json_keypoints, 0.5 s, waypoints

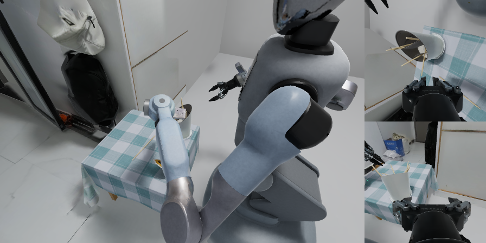R 294 -334 163, 78 22 -59, 26 -97 -1, 103. L 448 -37 160, 31 -56 -77, -20 75 -62, 21. Camera 111 569 775, 27 -70 -67, -93 -36 0
{"right": {"points": [199.9, -359.5, 233.4, 277.8, -273.9, 164.0, 309.4, -393.1, 162.2]}, "left": {"points": [410.9, 29.7, 252.4, 444.0, -21.6, 147.1, 452.2, -52.5, 172.6]}}

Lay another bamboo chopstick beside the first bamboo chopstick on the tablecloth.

{"left": {"points": [393.3, 8.4, 265.9, 430.5, -40.3, 160.1, 434.2, -76.9, 188.5]}}
